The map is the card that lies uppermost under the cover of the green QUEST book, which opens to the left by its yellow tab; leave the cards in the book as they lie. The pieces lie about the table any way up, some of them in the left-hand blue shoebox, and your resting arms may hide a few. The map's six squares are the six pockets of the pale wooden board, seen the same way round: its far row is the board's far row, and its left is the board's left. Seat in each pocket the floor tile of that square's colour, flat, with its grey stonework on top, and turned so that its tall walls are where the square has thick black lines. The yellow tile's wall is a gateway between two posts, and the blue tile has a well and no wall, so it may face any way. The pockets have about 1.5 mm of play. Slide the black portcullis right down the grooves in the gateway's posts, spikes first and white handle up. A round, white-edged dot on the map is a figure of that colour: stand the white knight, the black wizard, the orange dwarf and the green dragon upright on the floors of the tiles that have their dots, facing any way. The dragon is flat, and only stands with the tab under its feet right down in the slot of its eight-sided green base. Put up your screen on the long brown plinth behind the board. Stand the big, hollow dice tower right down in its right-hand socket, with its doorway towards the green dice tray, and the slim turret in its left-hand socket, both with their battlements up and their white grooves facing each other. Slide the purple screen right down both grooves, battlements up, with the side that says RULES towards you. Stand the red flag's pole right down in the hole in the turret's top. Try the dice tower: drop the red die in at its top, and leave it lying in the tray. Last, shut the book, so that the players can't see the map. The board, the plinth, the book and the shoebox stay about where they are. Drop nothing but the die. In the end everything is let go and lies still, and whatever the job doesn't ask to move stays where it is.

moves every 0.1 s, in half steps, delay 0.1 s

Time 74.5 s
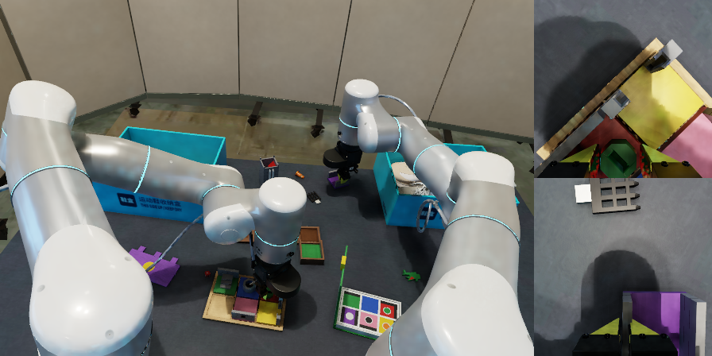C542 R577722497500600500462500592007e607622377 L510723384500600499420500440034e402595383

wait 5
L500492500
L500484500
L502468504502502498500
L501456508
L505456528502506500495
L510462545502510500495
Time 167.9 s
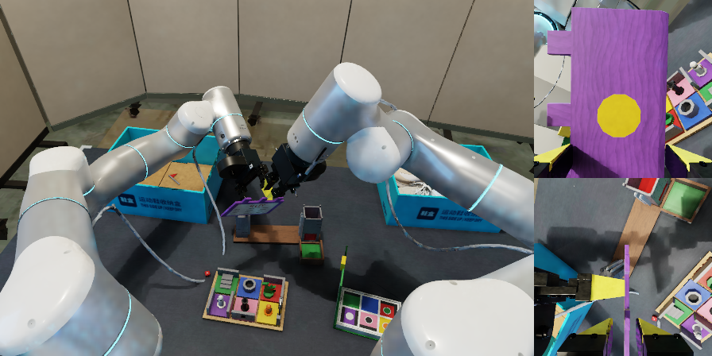C542 R506660414465590524537537415021e641613341 L504678421536537414444582512076e403632384

R489540509
R491530507e495520511
R494522505e497518506
R496510502500500500479
R500504502500500500479
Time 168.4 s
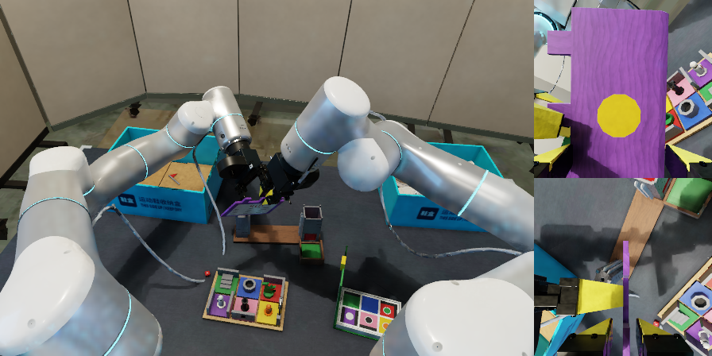C542 R503667415465591524537537415014e640616344 L504678421536537414444582512076e403632384

R500500502500500500492
hold
hold
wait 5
L500500500500500500514
L500498500500500500510
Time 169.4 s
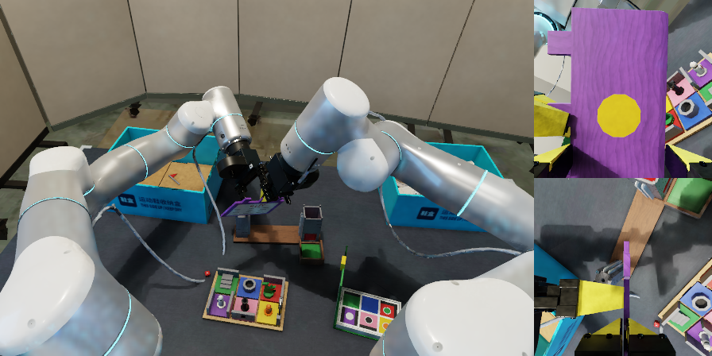C542 R503668416465591524537537415005e640616344 L504678421536537414444582512077e403632384

L500500500500500500507
hold
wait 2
L497496506
L493494515
L485486532500500502500
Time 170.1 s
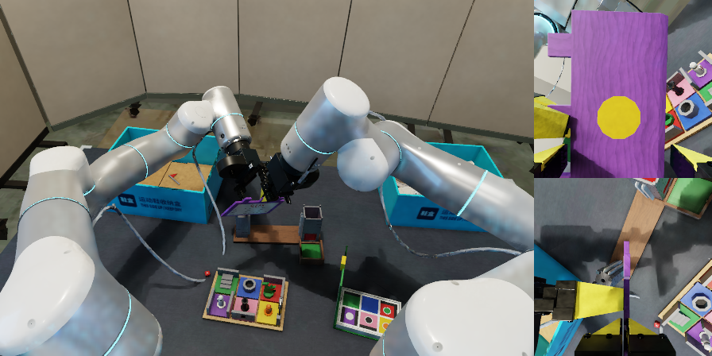C542 R503668416465591524537537414005e640616344 L504678421536537414444582512084e404631384

L476482546503498506500
L465480556507492515484
L455482554510488525484
L440478562513484535474
L428476569516480543481
